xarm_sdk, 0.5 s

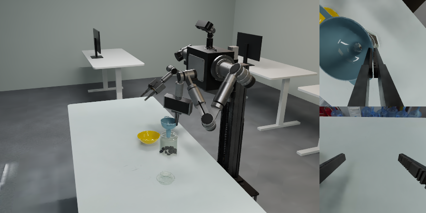R 316 -398 187, 80 1 -60, 0 -100 -1, 92. L 304 200 211, -5 -23 -97, -69 71 -14, 2. Camera 953 1673 902, -33 -88 -34, -94 35 0
right.set_servo_cartesian([315.9, -397.5, 186.5, -179.1, -53.1, -0.7])
right.set_gripper_position(850)
left.set_servo_cartesian([304.4, 200.3, 211.2, -172.0, -11.1, -137.7])
left.set_gripper_position(18)

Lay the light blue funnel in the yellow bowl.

right.set_servo_cartesian([317.0, -395.8, 187.4, -179.0, -53.1, -0.7])
left.set_servo_cartesian([305.3, 199.7, 241.8, -171.4, -11.1, -138.0])
left.set_gripper_position(0)
